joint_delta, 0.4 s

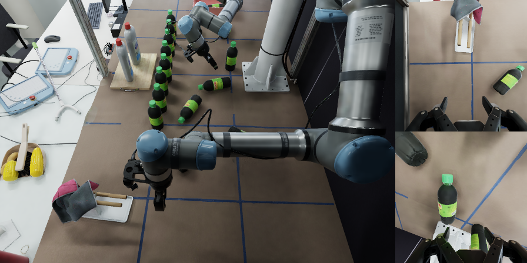R joints 28 -30 77 -115 134 34, 316 35 112, -50 -8 -86, 38 -91 -14, 88. L joints -91 -91 -88 -93 -135 1, 505 852 214, 2 2 -100, -2 -100 -2, 88. Camera 381 1143 993, 2 -58 -81, -100 -2 0

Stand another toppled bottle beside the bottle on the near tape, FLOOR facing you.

R481559389610524606501
